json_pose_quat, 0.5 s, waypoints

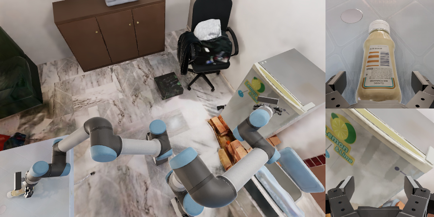R 612 9 327, 80 22 -55, 49 -76 42, 65. L -884 244 36, -70 2 -71, 2 100 0, 85. Camera -158 -186 1177, 20 45 -87, 91 -41 0
{"right": {"position": [0.612, 0.009, 0.327], "rotation": [0.060, 0.813, 0.338, 0.470], "gripper": 0.065}, "left": {"position": [-0.884, 0.244, 0.036], "rotation": [0.379, -0.010, -0.925, -0.007], "gripper": 0.085}}

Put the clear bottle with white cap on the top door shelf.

{"right": {"position": [0.678, 0.073, 0.315], "rotation": [0.218, 0.721, 0.502, 0.425], "gripper": 0.045}, "left": {"position": [-0.894, 0.245, 0.026], "gripper": 0.043}}
